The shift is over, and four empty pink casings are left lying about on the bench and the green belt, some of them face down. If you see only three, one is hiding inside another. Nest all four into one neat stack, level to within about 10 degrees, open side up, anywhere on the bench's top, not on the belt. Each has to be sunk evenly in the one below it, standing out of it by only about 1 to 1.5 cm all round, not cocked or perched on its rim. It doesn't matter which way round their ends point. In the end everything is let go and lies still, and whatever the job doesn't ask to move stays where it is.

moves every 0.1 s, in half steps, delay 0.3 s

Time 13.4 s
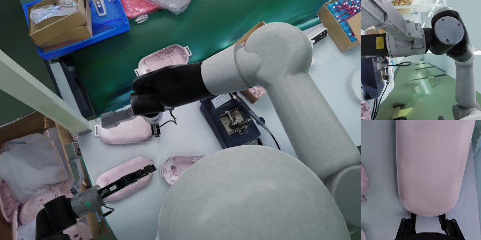C577 R482771308500600500488500599040e545656313 L484721270589489544494401489055e437707167

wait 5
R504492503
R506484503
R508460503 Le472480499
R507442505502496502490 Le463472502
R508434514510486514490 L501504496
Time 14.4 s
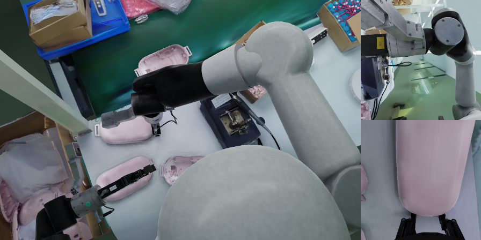C577 R483770309500600500488500599040e546654314 L484721270589489544494401489055e436706167

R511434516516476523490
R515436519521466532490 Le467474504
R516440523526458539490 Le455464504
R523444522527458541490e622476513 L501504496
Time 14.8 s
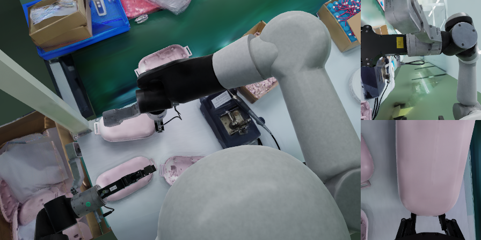C577 R485758311491599506479492597040e555646316 L484721270589490544494401489055e432704167

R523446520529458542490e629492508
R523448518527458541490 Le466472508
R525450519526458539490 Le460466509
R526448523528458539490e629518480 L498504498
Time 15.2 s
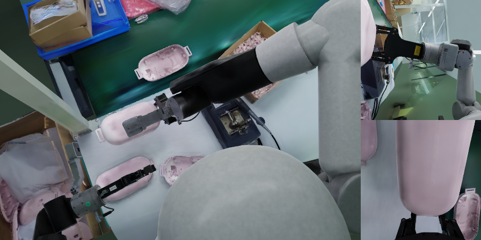C577 R487747316458589519456462581040e576639318 L484721269589490544494401489055e428700168

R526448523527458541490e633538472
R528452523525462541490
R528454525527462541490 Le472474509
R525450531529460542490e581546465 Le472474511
